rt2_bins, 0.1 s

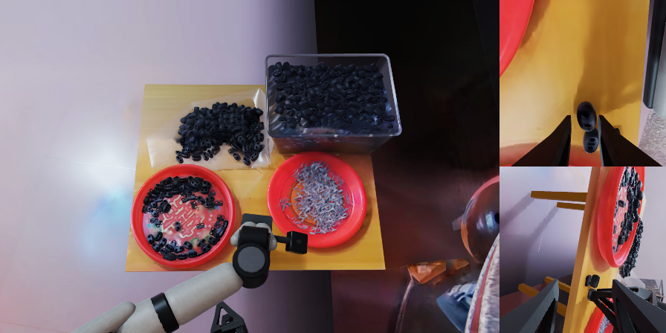R 305 -15 56, 78 33 -53, 49 20 85, 45. L 452 -78 21, -2 0 -100, -100 9 2, 23. Camera 282 -76 980, 36 1 -93, 2 -100 -1

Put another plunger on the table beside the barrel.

0 128 128 128 128 128 128 128 129 128 130 128 127 128 191
